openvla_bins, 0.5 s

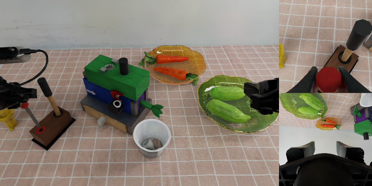R 228 -13 365, -13 -23 97, -99 13 -10, 51. L -289 10 478, -3 7 100, 100 -7 4, 19. Camera 529, -3 -70 -71

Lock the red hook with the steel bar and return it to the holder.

128 128 128 128 128 128 131 128 136 138 118 128 128 0
